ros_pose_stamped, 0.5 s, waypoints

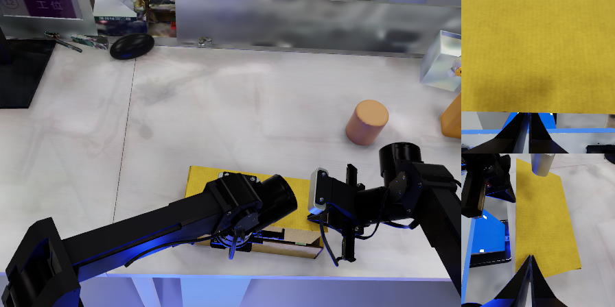R 312 -191 122, 9 64 -76, 99 -12 1, 0. L 276 -42 87, 21 -1 -98, -5 -100 0, 0. Camera -4 -1 857, 51 -3 -86, 6 -100 7
right_pose: {position: {x: 0.3124, y: -0.1906, z: 0.1223}, orientation: {x: -0.702, y: -0.624, z: -0.261, w: 0.223}}
right_gripper: {position: 0.0000}
left_pose: {position: {x: 0.2760, y: -0.0419, z: 0.0875}, orientation: {x: 0.994, y: -0.023, z: 0.108, w: 0.001}}
left_gripper: {position: 0.0000}

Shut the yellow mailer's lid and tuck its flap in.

right_pose: {position: {x: 0.3110, y: -0.1908, z: 0.1212}, orientation: {x: -0.704, y: -0.623, z: -0.258, w: 0.224}}
left_pose: {position: {x: 0.2835, y: -0.0437, z: 0.0889}, orientation: {x: 0.992, y: -0.017, z: 0.121, w: 0.005}}
